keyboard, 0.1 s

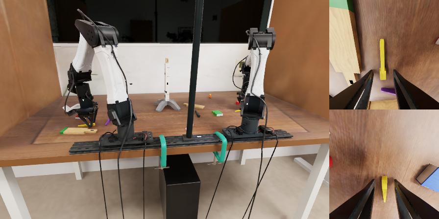R 483 361 974, 6 100 2, 27 0 -96, 40. L -357 364 767, 5 100 1, -9 -1 100, 42. Camera 378, 0 36 93, 100 0 0

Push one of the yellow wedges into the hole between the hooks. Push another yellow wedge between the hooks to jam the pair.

R> x40 L> d1 f1 w1 x42
